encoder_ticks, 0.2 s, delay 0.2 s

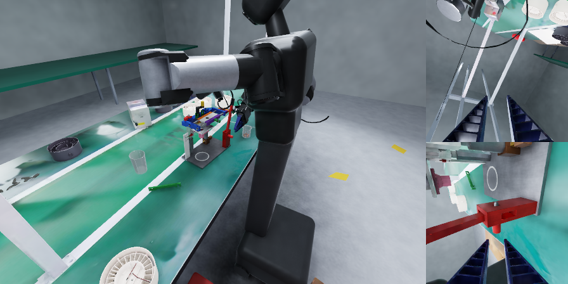R joints 16 -30 2 -118 -87 78 -83, 181 -86 109, 13 86 -49, -6 -49 -87, 24. L joints -75 73 -77 -136 -68 9 99, 297 -90 405, 18 -97 -17, 88 23 -42, 30. Camera -163 769 644, 41 -72 -56, -87 -50 0
2225,1711,2070,708,1055,2931,1100,24,1194,2880,1167,498,1273,2147,3173,30

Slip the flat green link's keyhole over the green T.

2225,1711,2070,708,1055,2931,1100,23,1362,2864,1232,495,1192,2269,3078,30
